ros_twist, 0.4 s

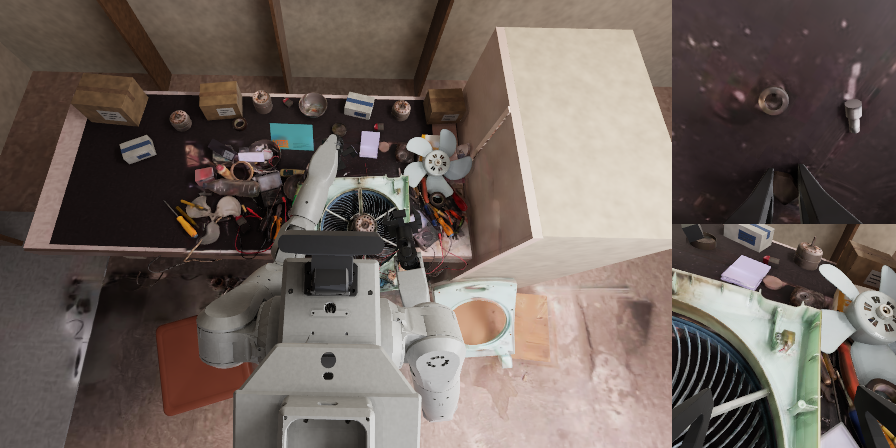R 445 -247 136, 94 2 -35, 12 -95 28, 89. L 671 9 13, 1 -1 -100, -87 -50 0, 15. Camera -5 -7 1304, 32 0 -95, 2 -100 1

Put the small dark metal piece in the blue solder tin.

right_twist: {linear: {x: 0.000, y: 0.000, z: 0.000}, angular: {x: 0.00, y: 0.00, z: 0.00}}
right_gripper: {position: 0.089}
left_twist: {linear: {x: -0.025, y: 0.006, z: 0.189}, angular: {x: -0.08, y: -0.42, z: -0.06}}
left_gripper: {position: 0.000}
